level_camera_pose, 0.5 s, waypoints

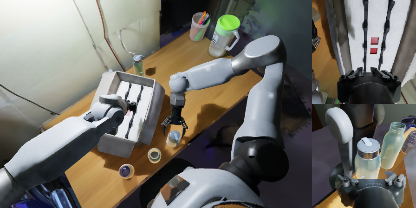R 92 864 173, -8 65 -76, -99 -1 10, 92. L -118 722 314, 11 86 50, -97 -1 24, 23. Camera 963, 0 92 39, 100 0 0
R523716293492565424401499510092 L470680329511586550403499524023

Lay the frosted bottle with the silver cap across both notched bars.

R523717292492564424401500510092 L471681328512586550403499524024
